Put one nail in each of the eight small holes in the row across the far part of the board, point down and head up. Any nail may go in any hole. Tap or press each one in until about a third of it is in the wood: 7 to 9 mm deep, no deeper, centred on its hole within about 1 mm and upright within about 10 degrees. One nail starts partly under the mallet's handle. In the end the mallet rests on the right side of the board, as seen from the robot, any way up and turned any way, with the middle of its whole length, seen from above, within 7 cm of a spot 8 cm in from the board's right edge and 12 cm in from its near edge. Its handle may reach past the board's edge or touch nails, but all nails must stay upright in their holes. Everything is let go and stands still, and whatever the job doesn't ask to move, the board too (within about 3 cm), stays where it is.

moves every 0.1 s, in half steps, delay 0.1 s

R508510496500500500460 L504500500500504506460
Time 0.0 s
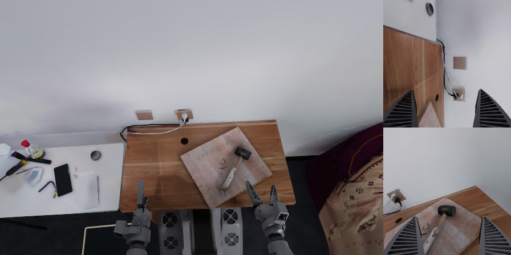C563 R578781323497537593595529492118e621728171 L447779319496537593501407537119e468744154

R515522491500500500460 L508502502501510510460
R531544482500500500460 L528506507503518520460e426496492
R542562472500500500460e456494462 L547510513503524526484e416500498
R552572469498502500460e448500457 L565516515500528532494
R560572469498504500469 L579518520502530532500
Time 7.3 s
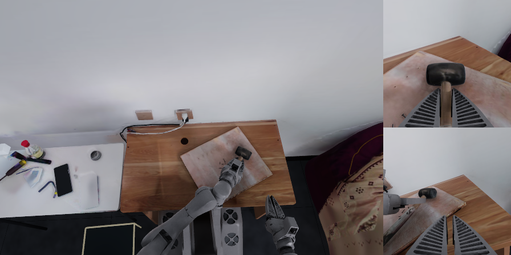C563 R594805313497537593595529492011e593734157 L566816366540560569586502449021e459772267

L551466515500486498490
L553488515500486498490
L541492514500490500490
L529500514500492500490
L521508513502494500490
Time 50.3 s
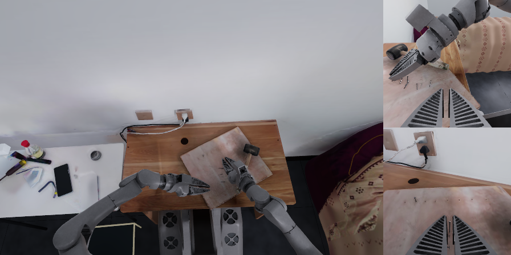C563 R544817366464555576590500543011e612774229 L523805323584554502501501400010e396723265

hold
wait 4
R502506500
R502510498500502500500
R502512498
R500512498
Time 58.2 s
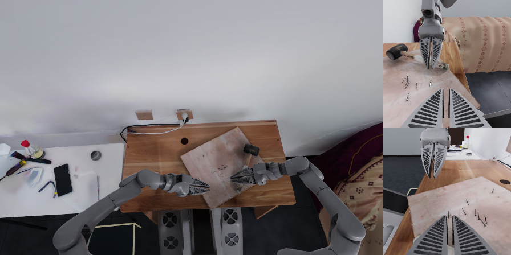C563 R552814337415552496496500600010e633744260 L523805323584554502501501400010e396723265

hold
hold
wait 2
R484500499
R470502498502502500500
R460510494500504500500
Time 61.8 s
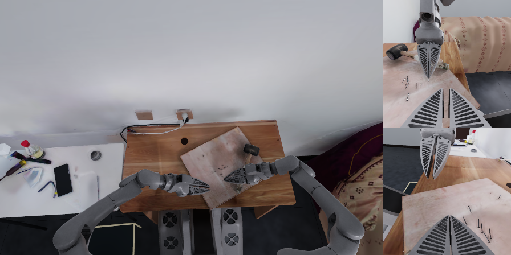C563 R544815338420559494487492599000e631744263 L523805323584554502501501400010e396723265

R507456564537464478500
R507460564537464478500
R505464564537464478500
R507468564537464478500
R507472560535462478500e473462561
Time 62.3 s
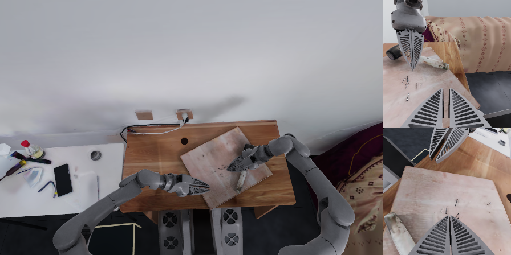C563 R548810352438578492453471583000e624741278 L523805323584554502501501400010e396723265

R505476558535462478500e475456557
R508464573539462478500
R507472564537462478500
R507484556535462478500
R505486554533462478500e484460531
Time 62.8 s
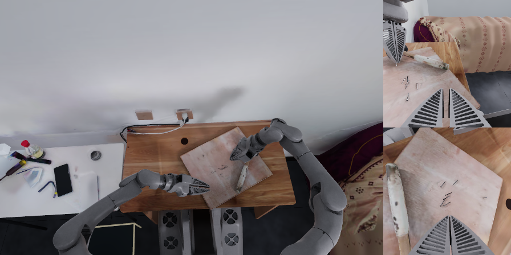C563 R552807366460591501422465552000e617734290 L523805323584554502501501400010e396723265

R505488554533462478500e489458527
R507476566537462478500
R505486556535462478500
R503496548533462478500
R503498548533462478500
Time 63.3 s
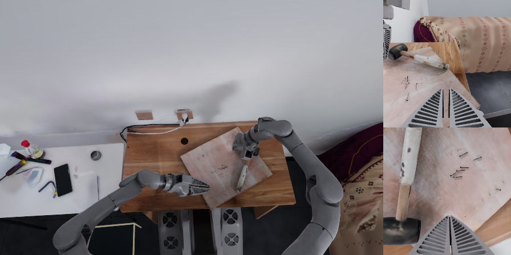C563 R557808380479596519404476513000e613728295 L523805323584554502501501400010e396723265

R501498548533462478500
R500502542529466481500
R500508534525470483500
R501512528521476487500
R499514522515482491500
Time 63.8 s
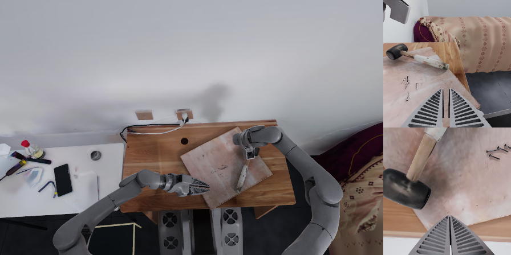C563 R559809392489591540402497480000e613729295 L523805323584554502501501400010e396723265

R499518514506490496500
R498524508
R498516504
R498504500
hold
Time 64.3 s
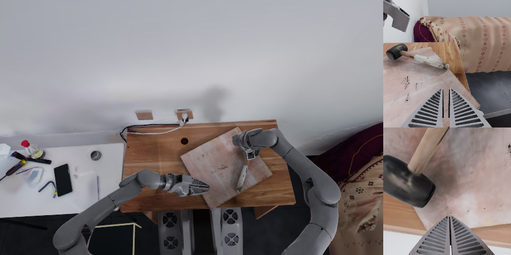C563 R560813395489590543404501473000e613731294 L523805323584554502501501400010e396723265

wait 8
R496506502
R496512502
R498514502
R502514502
R502512502
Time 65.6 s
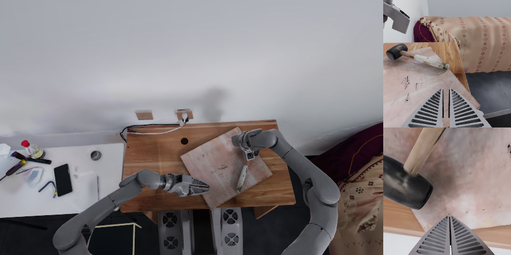C563 R559815395489590543404501473000e612732294 L523805323584554502501501400010e396723265

R502510502
R502510502
R502512500
R502512500
R502510502
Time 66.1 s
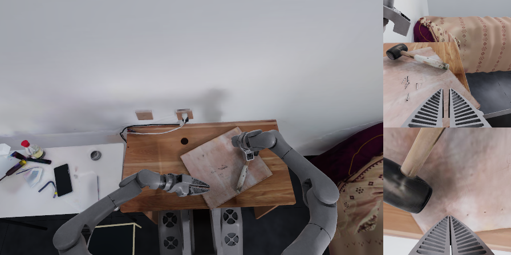C563 R559817395489590543404501473000e612732294 L523805323584554502501501400010e396723265

R502510502
R502508500
R500506500
hold
hold
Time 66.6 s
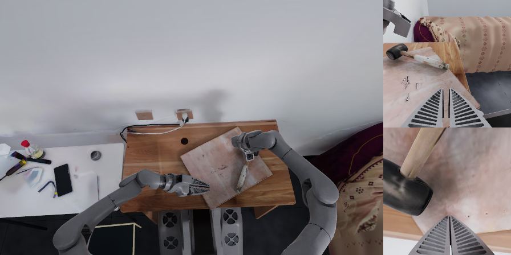C563 R560818395489590543404501473000e612733294 L523805323584554502501501400010e396723265

hold
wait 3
R498498502502500500514
R498498502502500500512
R500492506500500498509
R503486510
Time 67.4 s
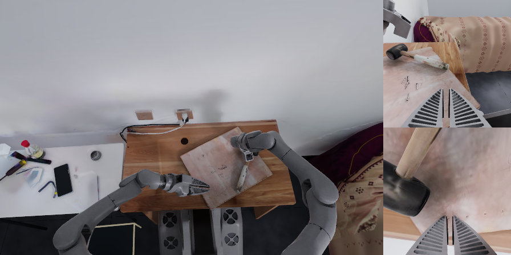C563 R559818395489589543404501473010e612733294 L523805323584554502501501400010e396723265

R500488508
R500494506
hold
hold
hold
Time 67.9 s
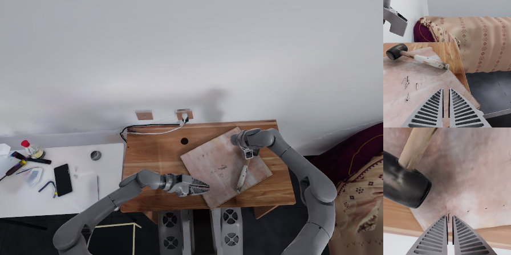C563 R559816397489589543404501474010e610732295 L523805323584554502501501400010e396723265

hold
hold
hold
R502500500500500500490
R502500500500502502490
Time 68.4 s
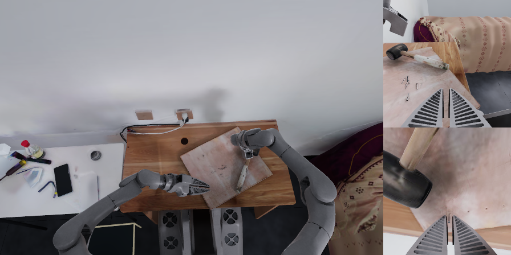C563 R559816397490590543404502473006e610732295 L523805323584554502501501400010e396723265

hold
hold
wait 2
R500504500
R500508498
R500510496
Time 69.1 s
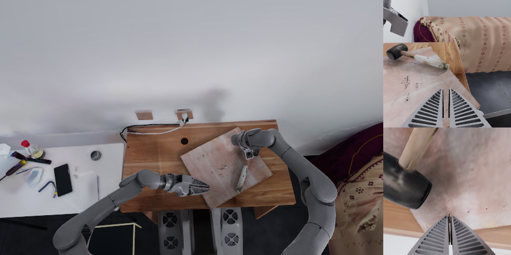C563 R559817397489590543403501474003e611732295 L523805323584554502501501400010e396723265

R500512494
R500512494
R500514492
R500510494
R498510494
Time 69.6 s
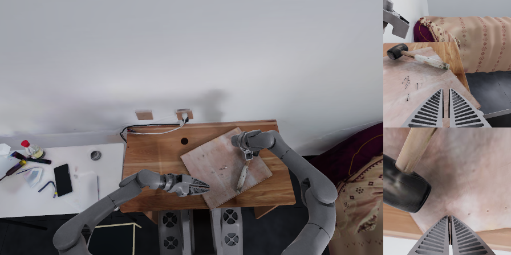C563 R559818396489589544403501475003e611733294 L523805323584554502501501400010e396723265

R498506498
R498500502
hold
hold
hold
hold
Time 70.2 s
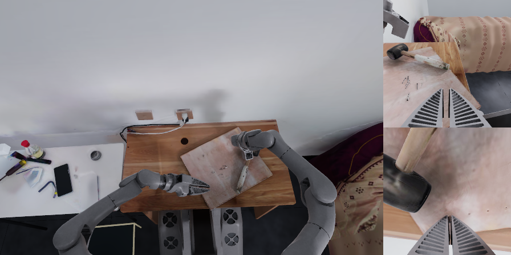C563 R559818396489589543403501475003e611733295 L523805323584554502501501400010e396723265

R500502500500498498514
R498500498500498498509
R496486496500498500506
R496472494
R497464488492510508500
R491460483483520515500
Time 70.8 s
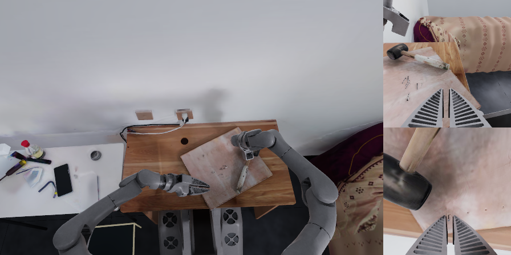C563 R559817396490590543404501474011e612732294 L523805323584554502501501400010e396723265

R491464481477530521500
R489468477473534525500
R489474475471536526500
R489480473471538526500
R489484475471540526500
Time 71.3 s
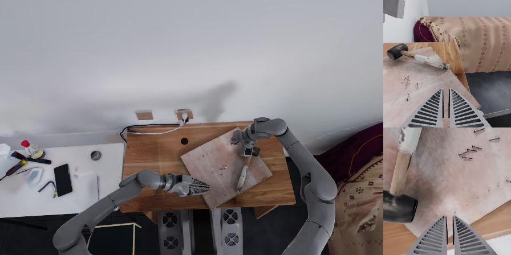C563 R556809387479595524403477506011e609729298 L523805323584554502501501400010e396723265

R489488475470540528500
R489494473470540528500
R493500472469540526500
R496504470469540526500
R494504470469540526500
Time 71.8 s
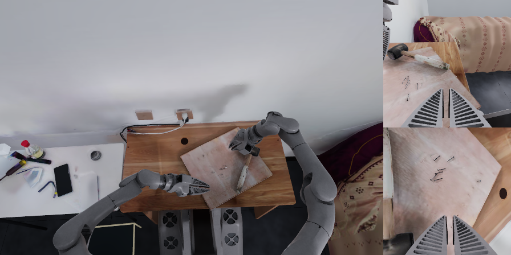C563 R553807379460591508420461547011e610731296 L523805323584554502501501400010e396723265

R494508468469540526500e531506476
R494510468468540528500e536504470
R497506474469542526500
R493510472469540526500
R492520466467540526500
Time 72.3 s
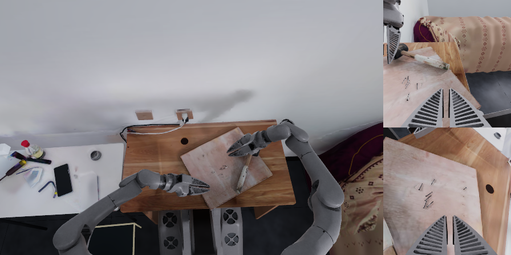C563 R549808371439579501454463581011e617734289 L523805323584554502501501400010e396723265

R492522466467540526500
R494522468467540526500
R494522468467540526500
R493524474471536524500
R495526476475532521500
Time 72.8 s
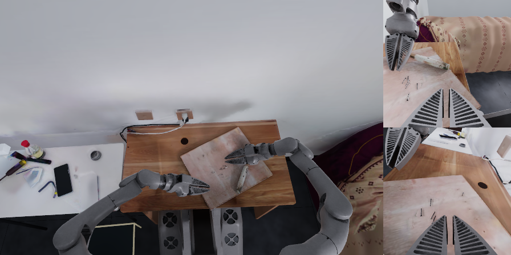C563 R546812362422562505492483598011e625739277 L523805323584554502501501400010e396723265

R495522482479526517500
R497522486481520513500
R496520492487514509500
R496518494492510506500
R498512496496504504500
